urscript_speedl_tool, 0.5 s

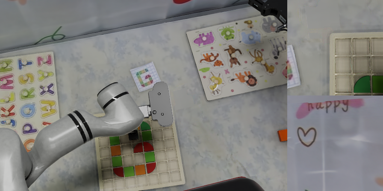R 283 737 475, -46 24 85, 88 2 47, 64. L -26 949 192, 6 99 8, 13 7 -99, 24. Camera 976, 0 96 28, 100 0 0

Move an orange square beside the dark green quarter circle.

speedl(in_tool([0.000, 0.000, 0.000, 0.00, 0.00, 0.00]), a=5) # right
rq_move(0) # right
speedl(in_tool([0.000, 0.004, 0.012, 0.00, 0.00, -0.01]), a=5) # left
rq_move(170) # left
